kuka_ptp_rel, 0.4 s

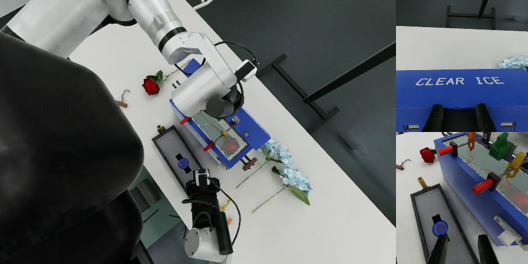R joints 12 -55 18 -132 -65 31 -132, 210 -136 200, 38 69 -62, 88 -48 0, 36. L joints -111 42 -82 -104 65 83 -9, 420 15 350, 47 5 -88, 10 -100 0, 40. Camera 202 -124 894, 12 18 -98, 82 -58 0

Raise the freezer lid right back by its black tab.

R: GRIP(35.7)
L: PTP_REL {A1 0.21, A2 -0.22, A3 -0.48, A4 3.51, A5 -1.11, A6 -1.94, A7 2.65}
L: GRIP(34.0)
